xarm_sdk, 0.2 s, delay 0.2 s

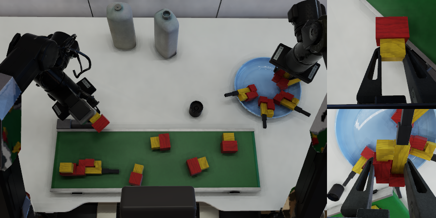R 385 -326 120, 15 -3 -99, -52 -85 -5, 35. L 274 170 96, -23 -43 -87, -68 72 -18, 28. Camera 1 2 865, 35 -2 -94, 0 -100 2
right.set_servo_cartesian([385.0, -325.6, 120.2, -177.0, -8.4, -31.6])
right.set_gripper_position(310)
left.set_servo_cartesian([274.0, 170.1, 96.0, -168.6, -27.0, -141.9])
left.set_gripper_position(244)

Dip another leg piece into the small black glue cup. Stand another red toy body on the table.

right.set_servo_cartesian([336.1, -325.2, 132.5, -176.1, -4.3, -44.7])
right.set_gripper_position(0)
left.set_servo_cartesian([301.8, 139.6, 99.6, -167.3, -10.8, -151.0])
left.set_gripper_position(0)
